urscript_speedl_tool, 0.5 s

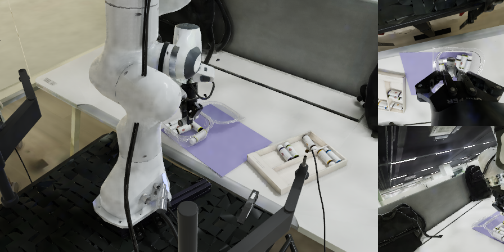R -3 819 1081, 0 100 0, -64 0 77, 22. Camera 917, 0 62 79, 100 0 0

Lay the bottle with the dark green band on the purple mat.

speedl(in_tool([-0.024, -0.097, -0.001, 0.00, 0.00, 0.00]), a=5)
rq_move(254)
